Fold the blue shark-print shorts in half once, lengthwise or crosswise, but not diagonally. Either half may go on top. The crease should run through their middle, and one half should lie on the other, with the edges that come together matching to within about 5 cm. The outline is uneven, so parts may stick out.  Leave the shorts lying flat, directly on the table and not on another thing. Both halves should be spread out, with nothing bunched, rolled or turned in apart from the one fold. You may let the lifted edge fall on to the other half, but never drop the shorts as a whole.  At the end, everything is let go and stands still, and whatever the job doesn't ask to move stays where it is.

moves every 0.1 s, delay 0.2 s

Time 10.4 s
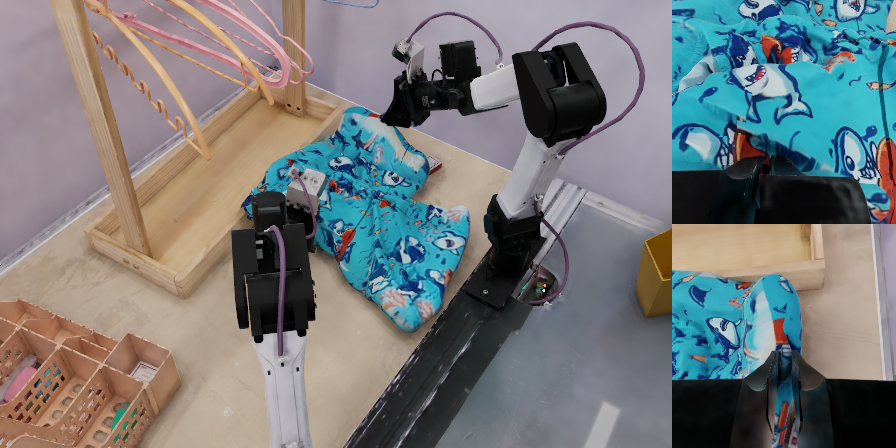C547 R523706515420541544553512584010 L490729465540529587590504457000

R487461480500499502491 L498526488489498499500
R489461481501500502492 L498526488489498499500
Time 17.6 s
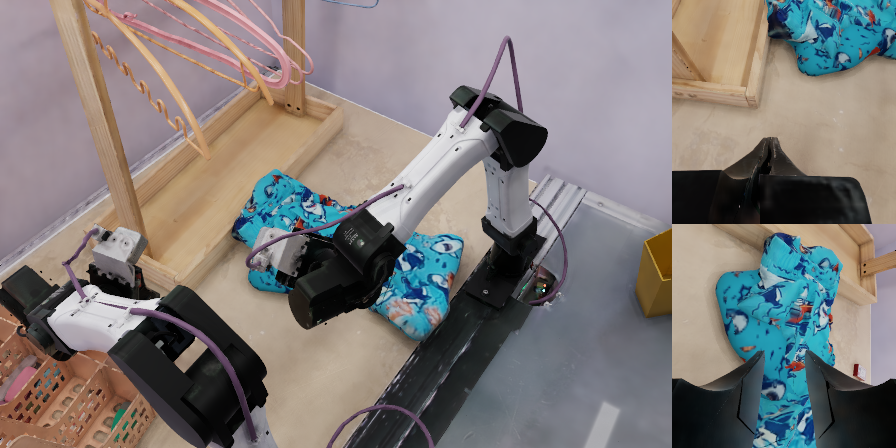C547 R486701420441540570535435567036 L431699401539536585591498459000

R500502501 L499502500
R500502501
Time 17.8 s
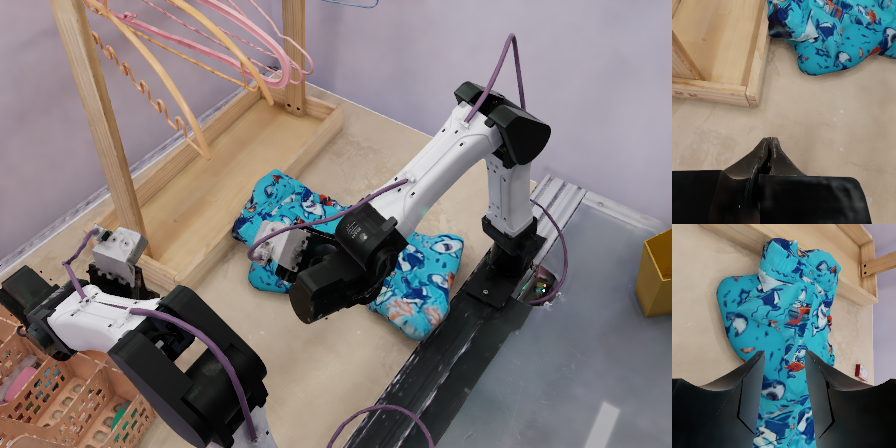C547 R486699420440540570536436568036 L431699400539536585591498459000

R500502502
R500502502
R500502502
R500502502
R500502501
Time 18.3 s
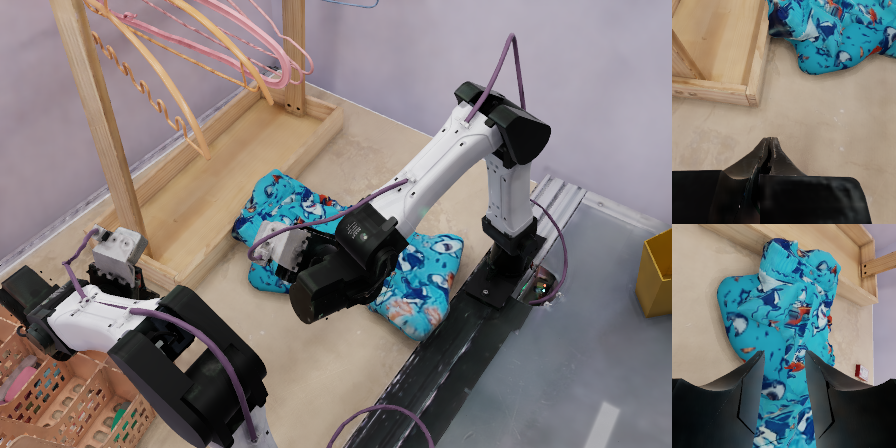C547 R486699420440540569536436568036 L430700400539537585591498459000

R500502501
hold
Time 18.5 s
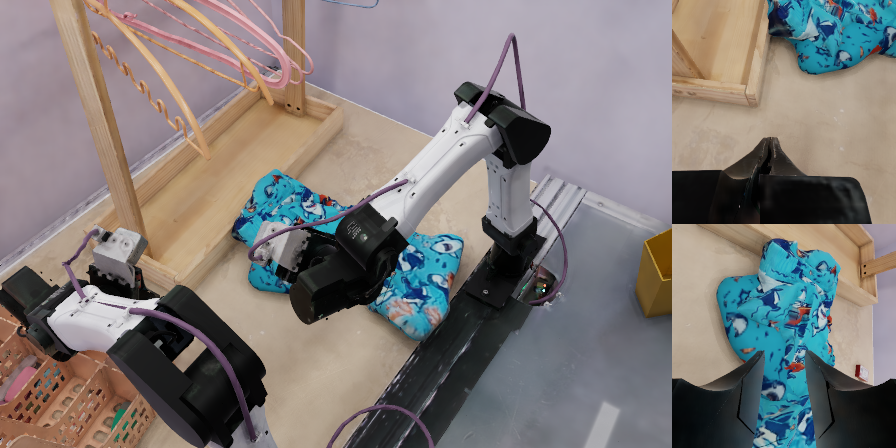C547 R486700420440540570537436568036 L430700400539537585591497459000

hold
hold
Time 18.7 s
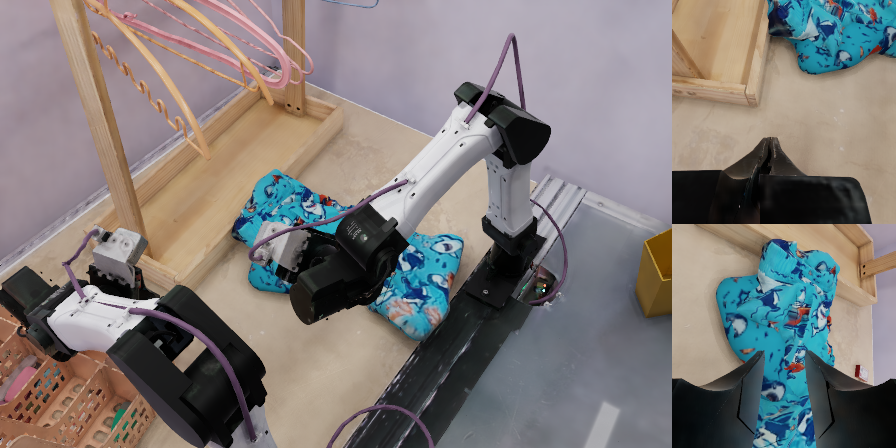C547 R486699420440539570537436567036 L430700400539537584591497459000

hold
hold
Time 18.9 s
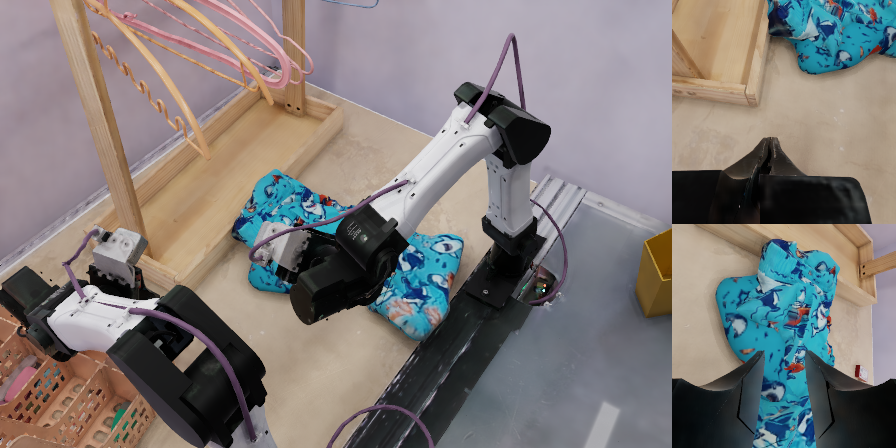C547 R486700420440539570537436567036 L430700400539537584591497459000

hold
hold
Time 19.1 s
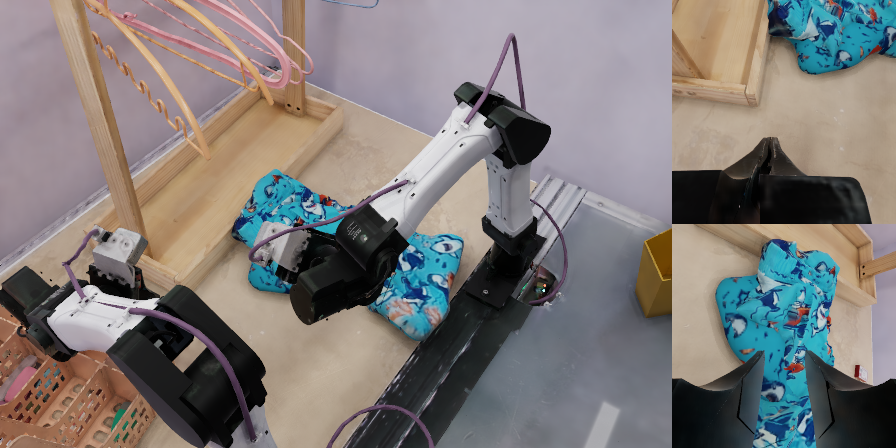C547 R486700420440539570537436567036 L430700400539537584591497459000

hold
hold
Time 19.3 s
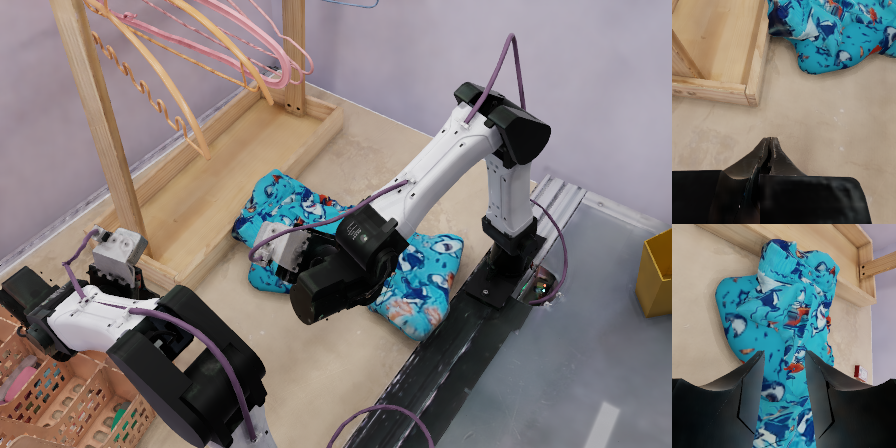C547 R486700420440539570537436567036 L430700400539537584591497459000

hold
hold
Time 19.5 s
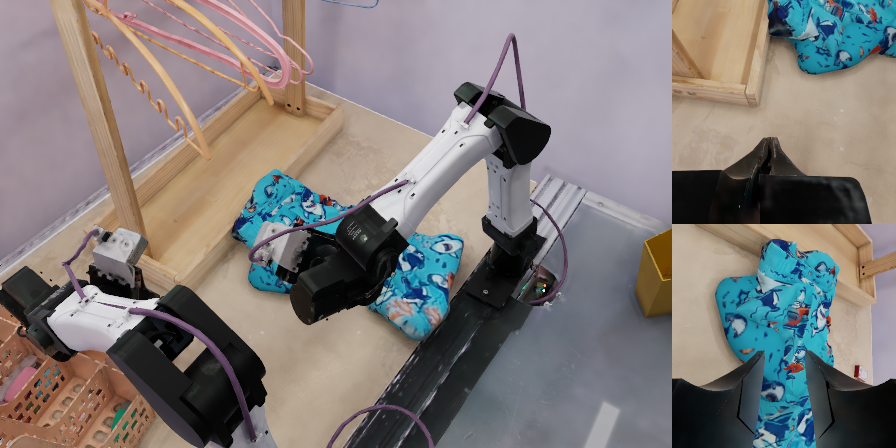C547 R486700420440539570537436567036 L430700400539537584591497459000

hold
hold
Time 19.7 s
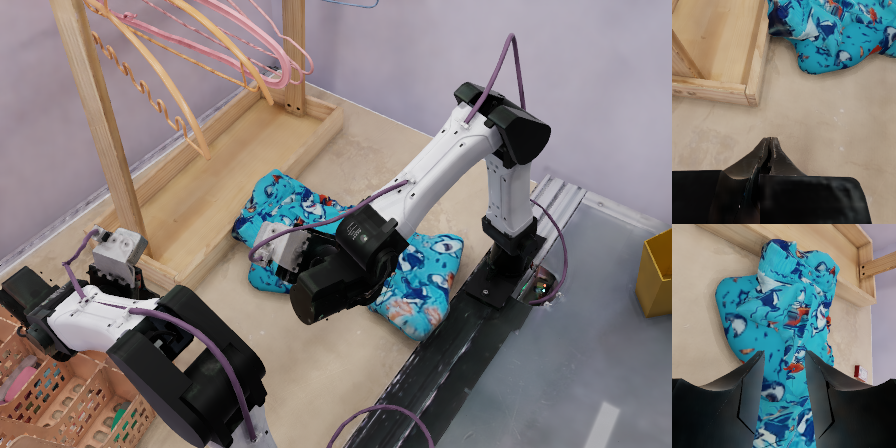C547 R486700420440539570537436567036 L430700400539537584591497459000

hold
hold
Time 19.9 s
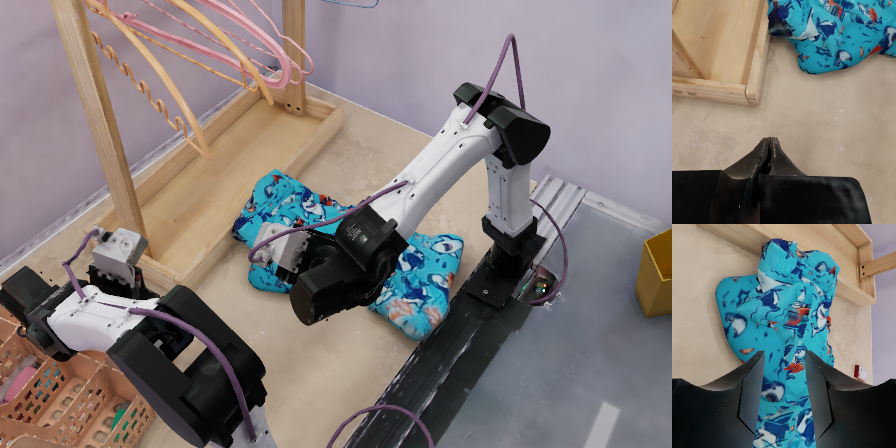C547 R486700420440539570536435567036 L430700400539537585591497459000

done
